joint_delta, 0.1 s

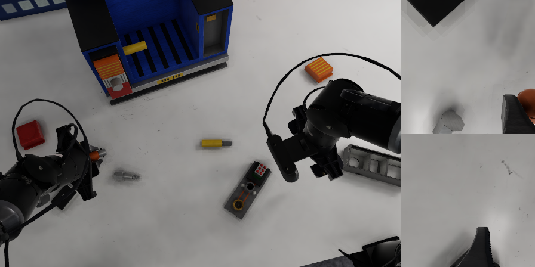R joints 30 91 -55 -8 64 -63, 231 -192 77, -2 -15 -99, 99 12 -4, 66. L joints -2 93 -43 -34 21 -68, 341 237 45, 42 -21 -88, 91 12 41, 20. Camera 91 66 683, 36 -9 -93, -24 -97 0

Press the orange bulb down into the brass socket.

R408465536524477474506 L460488508497466554488
